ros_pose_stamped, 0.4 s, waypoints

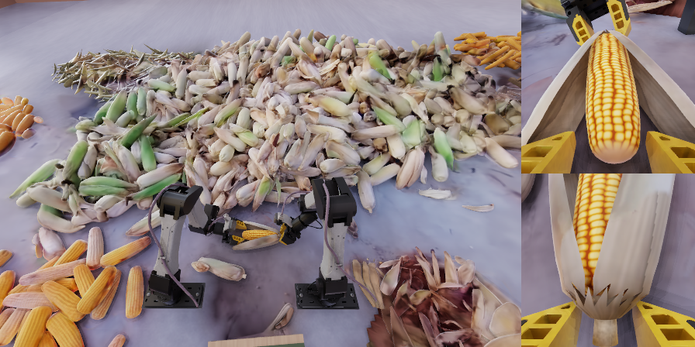R 242 -132 35, -25 67 -70, 92 -8 -39, 36. L 260 45 33, -11 -96 -24, -99 11 1, 50. Camera -126 -64 943, 63 3 -77, 1 -100 -3
right_pose: {position: {x: 0.2422, y: -0.1317, z: 0.0347}, orientation: {x: -0.724, y: -0.571, z: -0.121, w: 0.368}}
right_gripper: {position: 0.0364}
left_pose: {position: {x: 0.2595, y: 0.0453, z: 0.0327}, orientation: {x: 0.528, y: -0.586, z: 0.407, w: 0.461}}
left_gripper: {position: 0.0498}

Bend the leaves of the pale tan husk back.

right_pose: {position: {x: 0.2422, y: -0.1318, z: 0.0344}, orientation: {x: -0.724, y: -0.571, z: -0.120, w: 0.368}}
right_gripper: {position: 0.0000}
left_pose: {position: {x: 0.2567, y: 0.0347, z: 0.0332}, orientation: {x: 0.522, y: -0.591, z: 0.398, w: 0.469}}
left_gripper: {position: 0.0469}
